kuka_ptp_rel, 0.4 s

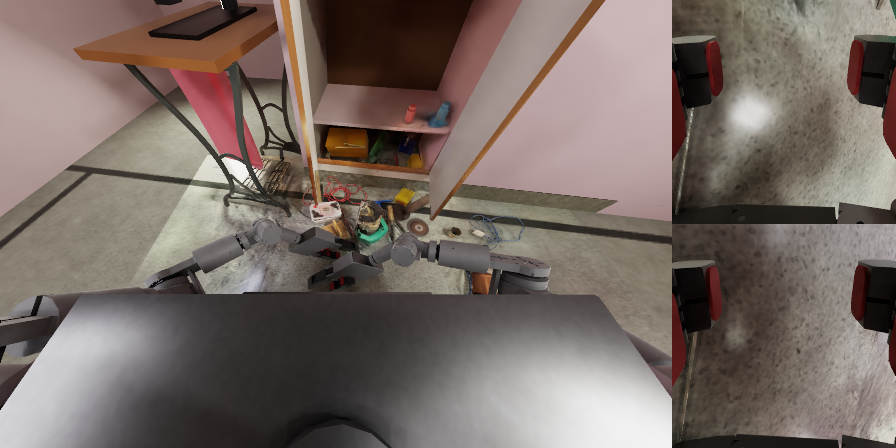R joints 136 -82 0 70 82 -38 44, 363 65 60, -11 65 -75, -4 75 66, 106. L joints -109 -91 144 -67 -46 45 -38, 518 -48 64, 11 -68 -73, -3 -73 68, 106. Torso joints 10. Base. Camera 139 1 931, 54 0 -84, 0 -100 0

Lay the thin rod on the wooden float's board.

R: PTP_REL {A1 0.38, A2 0.46, A3 -0.05, A4 1.39, A5 -0.83, A6 -0.27, A7 1.47}
L: PTP_REL {A1 0.42, A2 0.64, A3 0.31, A4 -2.14, A5 0.91, A6 0.17, A7 -0.80}
L: GRIP(106.0)
